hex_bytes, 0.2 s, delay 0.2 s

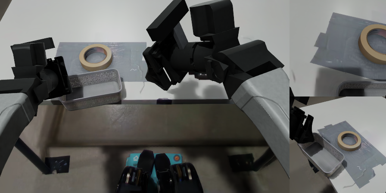R 17 436 382, -70 50 51, 56 -6 83, 48. L -260 562 430, -12 65 75, 97 -7 22, 45. Camera 611, -2 81 58, 100 2 0

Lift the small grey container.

8008008008008008005B37EC8048008057F58045F8
